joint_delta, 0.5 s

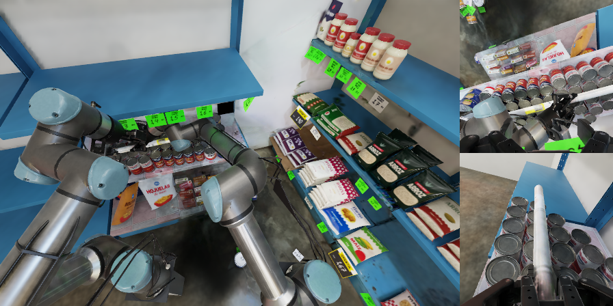R joints 128 -36 50 -134 -47 112, 525 501 124, -13 76 -64, 91 35 23, 28. L joints 72 -127 112 -104 -81 -17, 372 365 352, 49 0 -87, -1 100 -1, 88. Camera -76 2 869, 62 1 -78, 4 -100 2

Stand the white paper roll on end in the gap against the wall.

R513534462430487462472
